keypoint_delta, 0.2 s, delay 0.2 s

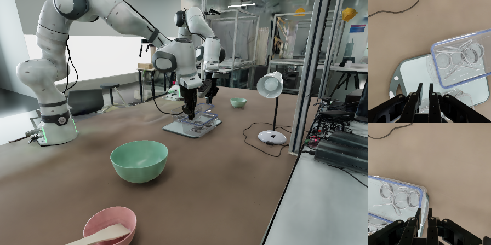R 33 335 965, 11 97 21, -37 23 -90, 17. L 144 329 1210, -6 98 -17, -75 -15 -64, 15. Camera 465, 0 36 93, 100 1 0

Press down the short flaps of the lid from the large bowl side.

R480520521504503483495499497 L520523477488495492480501510
